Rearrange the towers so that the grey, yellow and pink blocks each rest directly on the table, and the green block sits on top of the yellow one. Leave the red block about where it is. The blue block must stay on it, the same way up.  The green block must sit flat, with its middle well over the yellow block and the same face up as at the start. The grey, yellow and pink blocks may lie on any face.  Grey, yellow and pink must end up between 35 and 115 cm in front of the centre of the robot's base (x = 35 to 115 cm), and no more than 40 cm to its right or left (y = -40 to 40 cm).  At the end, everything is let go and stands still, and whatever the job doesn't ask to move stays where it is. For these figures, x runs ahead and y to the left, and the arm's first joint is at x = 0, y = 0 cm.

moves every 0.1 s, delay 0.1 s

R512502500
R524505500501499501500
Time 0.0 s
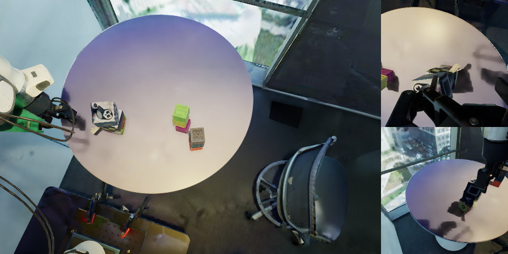C573 R398689311514598489402515510087e399590203

R538508499
R548509499502497502500
R552510499502496502500
R553509498502496501500
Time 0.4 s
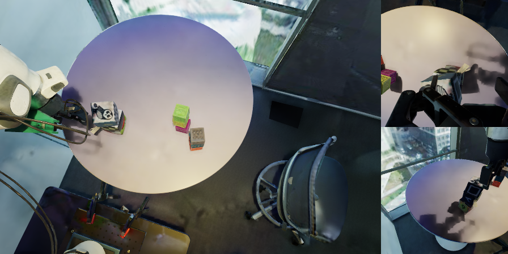C573 R409692311512599490401513510087e400590203

R552508498502496501500
R550508498502496501500
R550509499502495501500
R551510499502495501500
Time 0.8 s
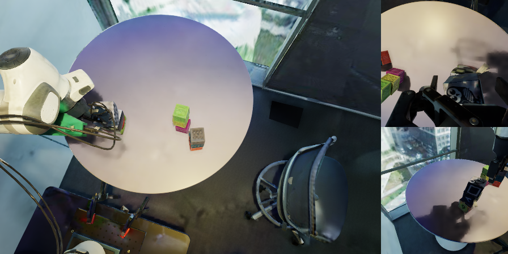C573 R424695311510599491401511508087e402590204

R551510500502495500500
R551511500502496500500
R551510500502496501500
R551510500502496501500
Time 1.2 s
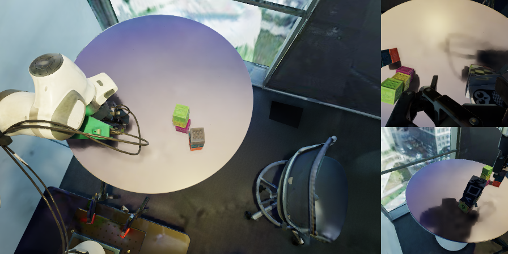C573 R437697310509599493401509506087e404590205

R551510500501496501500
R551510501501496501500
R551509503501495501500
R552509505502495501500
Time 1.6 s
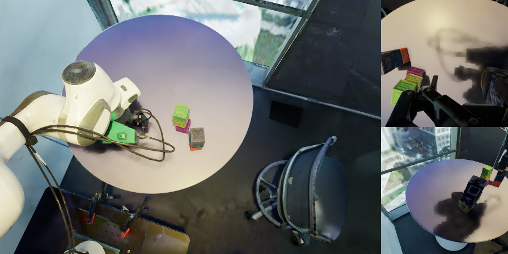C573 R453701309507600495400507503087e408591208

R553508506502496501500
R552508506502496502500
R552508506501496502500
R551509507502496503500
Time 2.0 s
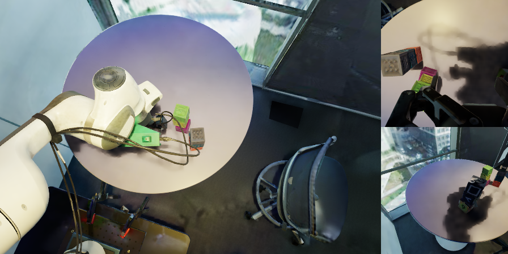C573 R467704308507600496400507500087e412592212

R551509508502497503500
R551510508502497503500
R552510508502497503500
R551510508502496503500
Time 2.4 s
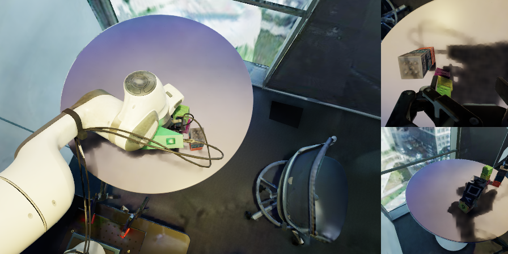C573 R480706308505600497400505499087e417594217

R550510509502496503500
R546509509502497503500
R541508509502497502500
R534507508502497502500
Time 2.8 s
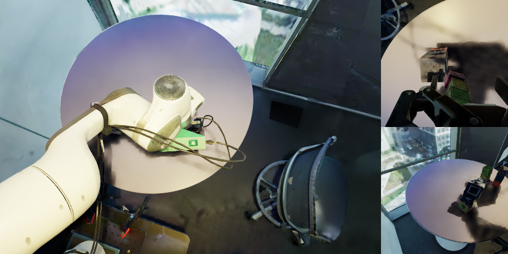C573 R493709308503600498400503496087e423596222

R528505508502497502500
R519503508502498502500
R515504507
R513504506
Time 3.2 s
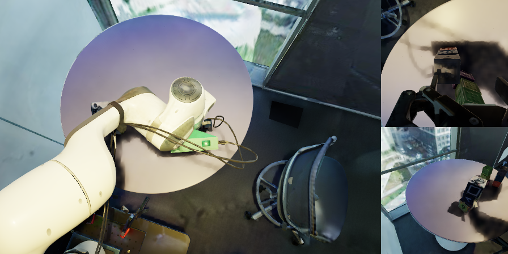C573 R500712308502600499400502495087e427599226

R512505505
R512506505
R512506505501498501500
R513506505
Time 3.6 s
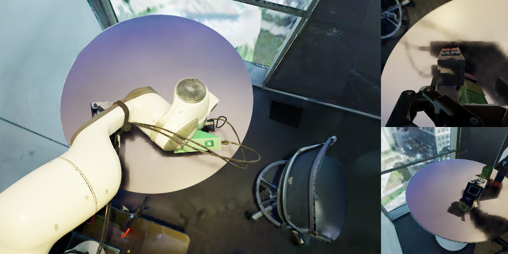C573 R502713308501600498400501495087e428600227

R512505505
R510503506
R508501506
R507500506
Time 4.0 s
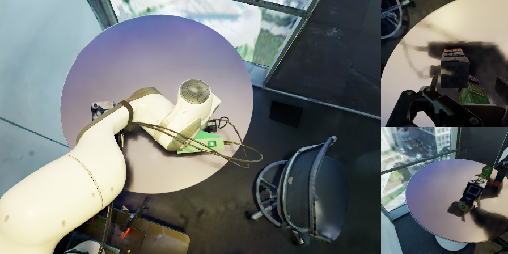C573 R504715308501600498400501494087e429601228

R506499505
R506499505
R505499505
R505499505
R505499505
R505499505
R505499505
R505499504
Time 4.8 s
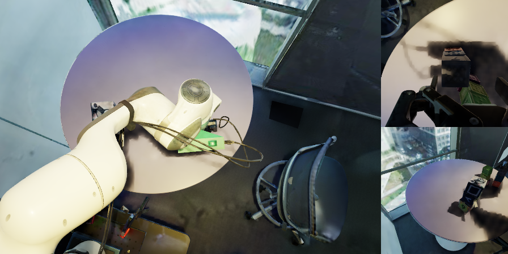C573 R504715309501600498400501494087e430601228

R504500502
R503500501
hold
hold
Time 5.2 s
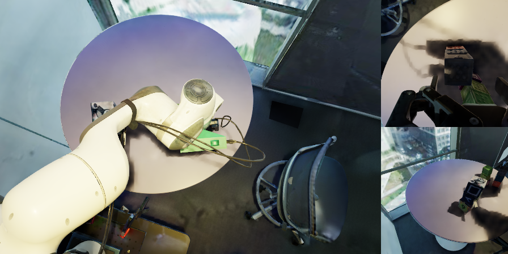C573 R505715309501600499400501493087e430602229

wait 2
R500509501
R501518502
R501527503
R501531503
R500530502
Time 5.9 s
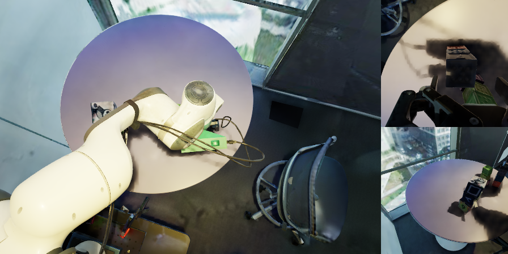C573 R506719310501600500400501493087e432603231

R500526501
R499518501
R498514500
R498510500
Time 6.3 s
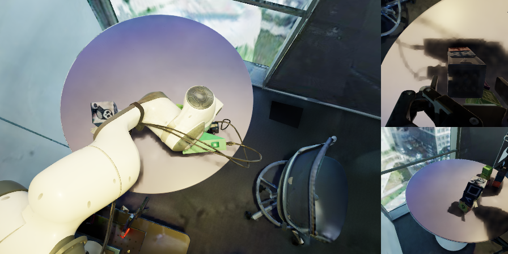C573 R507727311501600499400501493087e434606234

R497509500
R497510500
R497510499
R497510499
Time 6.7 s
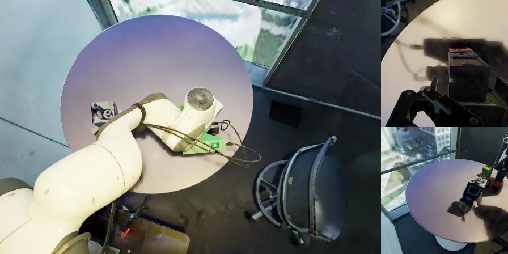C573 R507730311501600499400501493087e435607235

R496508499
R496505499
R496502499
R496500499
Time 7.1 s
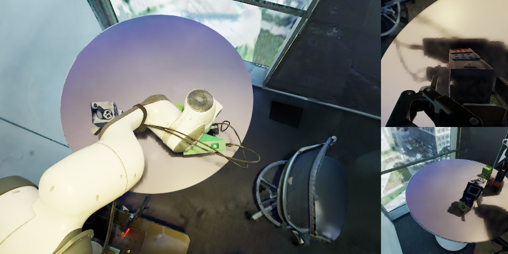C573 R507732311501600499400501493087e436608236

R496500499
R496500499
R496500499
R496500499
R497499498
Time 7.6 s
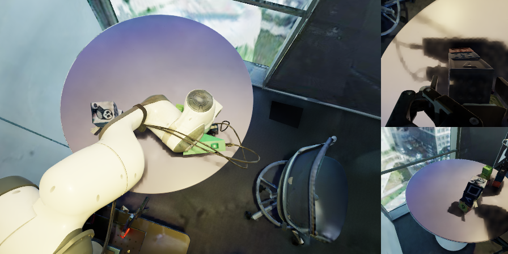C573 R507732311501600499400501493087e436608236

R498498498
R498497498
R499497498
R499497499
R499497499
R499497499
R499497498
R499497498
R499497498
R499497498
R499498499
R499498499
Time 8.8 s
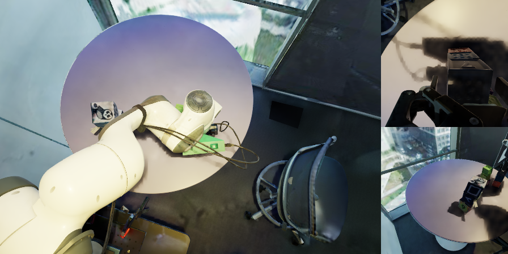C573 R506732311501600500400500493087e436608236

hold
hold
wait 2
R500500500500500501460
R500500500500500501460
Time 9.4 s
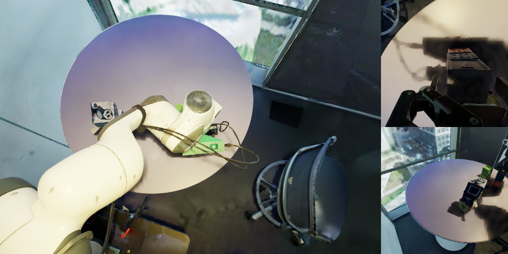C573 R506732311501600500400501493086e435607235

R500500500500500501460
R500500500500500500460
R500500500500500500460
R499500500500500500460
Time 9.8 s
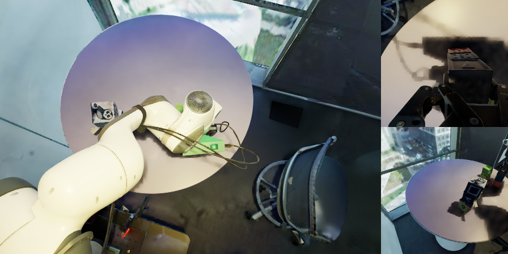C573 R506732311500600500400500493055e435607235

R499500500500500500460
R499500500500500500460
R500500500500500500460
hold
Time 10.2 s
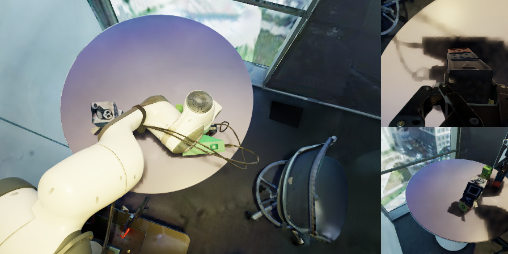C573 R506732311500600500400500493055e435607235

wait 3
R496489500
R493478500500502500490
R479476500500504500490
R465477500499507501490
R455482499499509501490
R449491499498511501490
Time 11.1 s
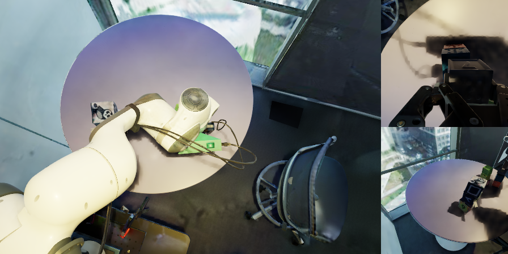C573 R502727312500600501400500495055e432604232

R447497498498511500490
R450501497498511500490
R454510497499511499490
R458516498499512498490
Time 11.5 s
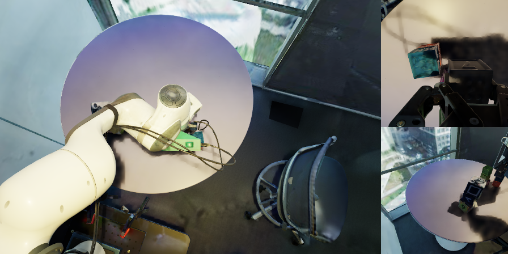C573 R486726312498600500400498503055e426601230

R462520498499512498490
R469529499499512498490
R475535500499511498490
R481538500500511498490
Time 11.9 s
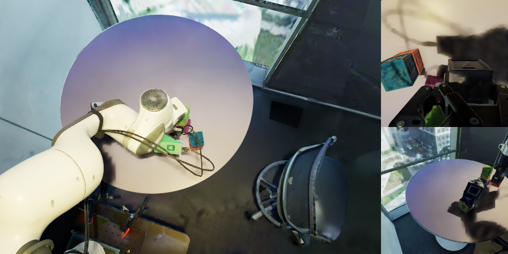C573 R473733312498600500401498514055e423600230

R489545502499511498490
R494547503499511498490
R498545505499510498490
R500538506499509498490
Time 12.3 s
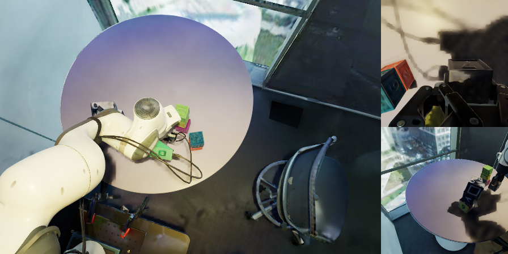C573 R470743311499600500402499521054e424602234

R502532507500507499490
R502526507500505499490
R503521507500504499490
R503518507500503499490
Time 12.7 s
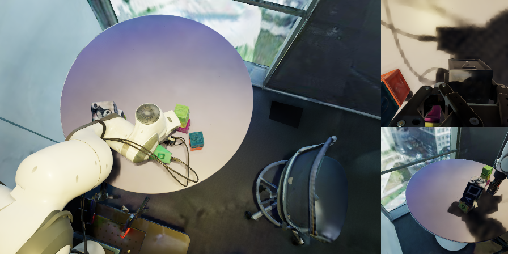C573 R469753310499600500403499525054e427606239

R503516508500503499490
R503514508500503499490
R502514508
R502514509
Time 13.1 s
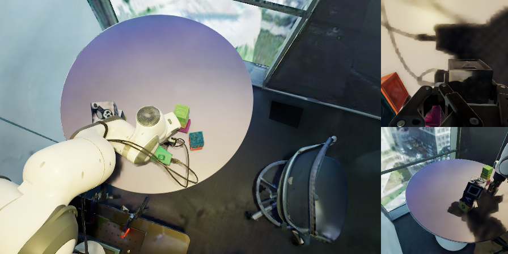C573 R469756310500600500403500525054e427607241

R502514509
R503512509
R503509509
R504507509
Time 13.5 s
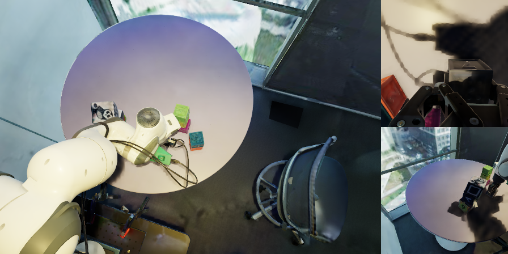C573 R469758310500600500403500525054e428608242

R504505510
R504505510
R503505509
R503505509
R503505509
R503505509
R503505509
R503505509
R503505508
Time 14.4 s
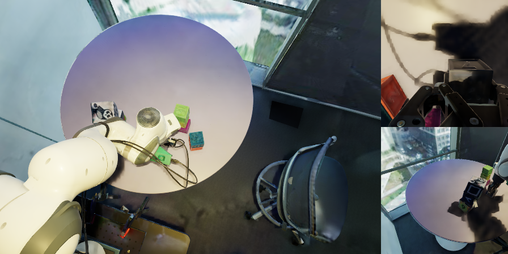C573 R469758310500600500404500526054e428609242

R502505506
R501503503
hold
hold
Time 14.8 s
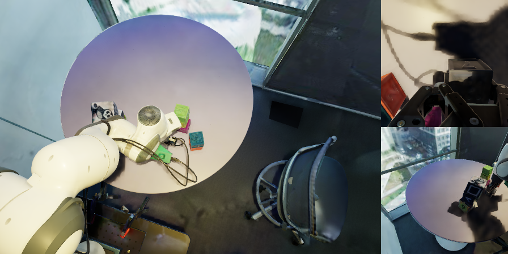C573 R470759312500600501404500528055e429610243

hold
hold
R501501500499500500533
R501501500499500500533
R501501500499500500533
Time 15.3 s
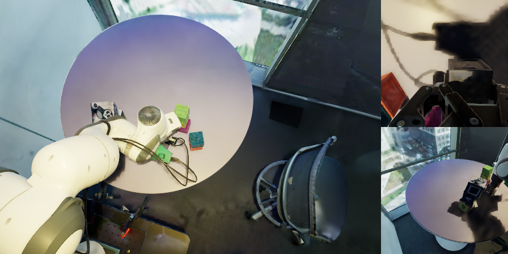C573 R470759312500600501404500528058e429610244

R500501498499500500526
R501500497499500500517
R501498496499500500508
R501498497
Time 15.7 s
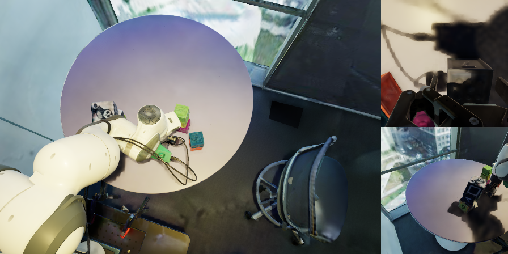C573 R469760313500600500404500528087e429611244

R501497497
R501497496
R501498496
R501498496
R501498496
R501498496
R501486496
R501475496
R500454496
R499437496
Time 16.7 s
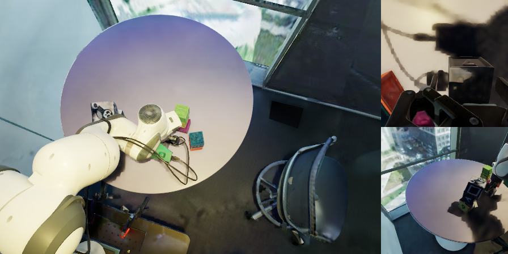C573 R470758313500600500404500528087e428609243

R499425496
R499420495
R504422499
R510426503
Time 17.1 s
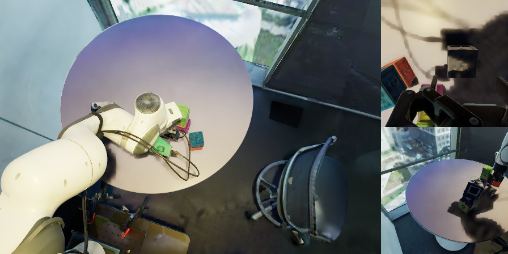C573 R471739315499600501404499529087e424603235

R520437514
R529447523
R533464527
R532479527
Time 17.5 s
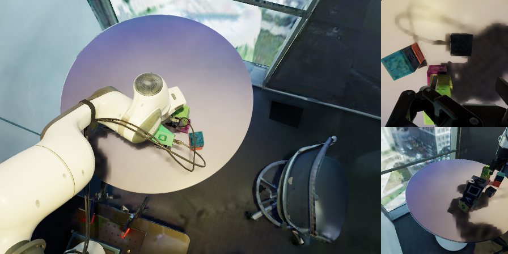C573 R475720321499600502404499529087e422599229

R530491524498498499500
R526498520498497500500
R522501515498497500500
R519500511498497500500
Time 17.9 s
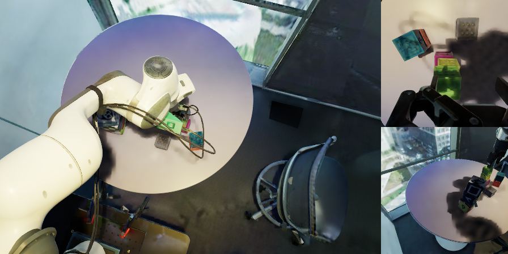C573 R483716329500600501405500530087e424602234

R517499509498497500500
R515498507499496500500
R514498506499496500500
R513498505499496500500
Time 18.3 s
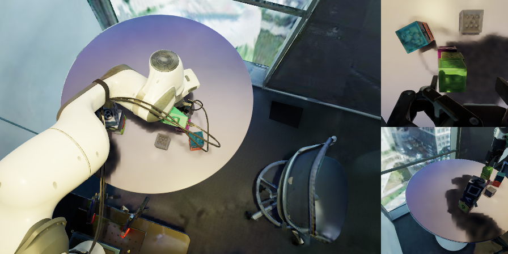C573 R486715332500600501405500530087e426605237

R513498505499497500500
R512499504499497500500
R510499502499497500500
R508500500499496500500
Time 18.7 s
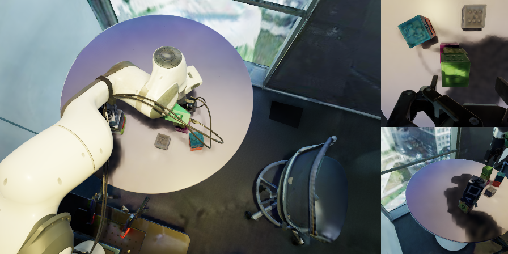C573 R487715334500600501405500530087e427606239

R507499498499496500500
R506499497499496500500
R505499496499497501500
R505499496499497501500
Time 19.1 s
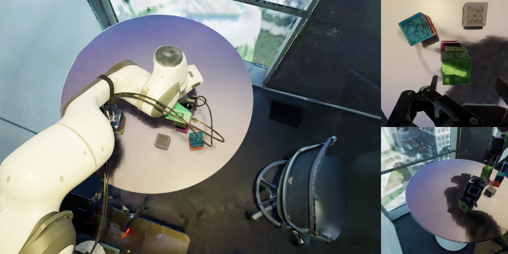C573 R488715335501600501405500530087e428606239

R505499496499497501500
R505499496499497500500
R504499497499497500500
R504499497499497500500
R504499497499497500500
R504499497499497500500
R504499497499497500500
R504499497499497500500
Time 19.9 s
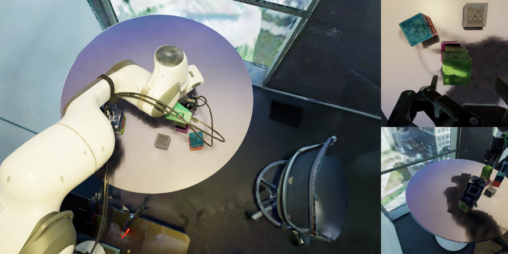C573 R488715334500600500404500529087e428606239

R504500497
R502500499
hold
hold
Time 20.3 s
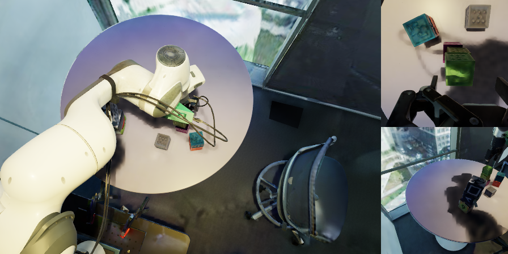C573 R489715334500600500404500528087e428607239

hold
R500509502
R501517503
R502526504
R504530506
R504529507502501499500
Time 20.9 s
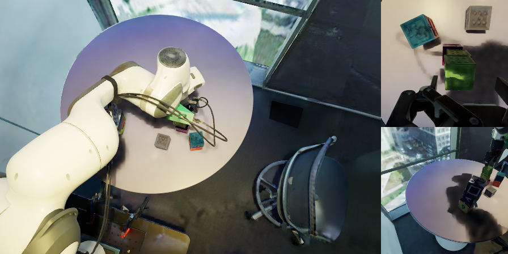C573 R489720333499600498404500528087e429608241

R504525507
R503518507
R502514506
R502511506
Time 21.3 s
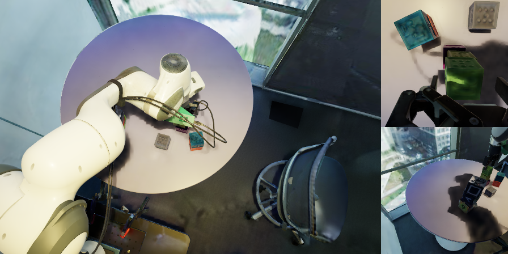C573 R490727334500600498404500528087e431611244

R502510505
R502510505
R501510505
R501510504
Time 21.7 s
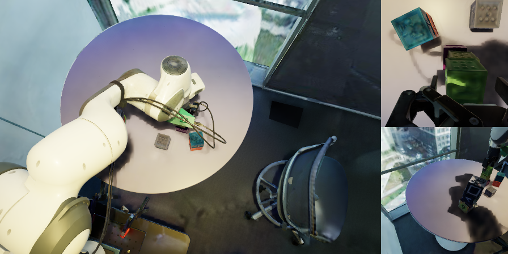C573 R490730334500600498404500528087e431612245

R501507504
R501504504
R501502504
R500501504
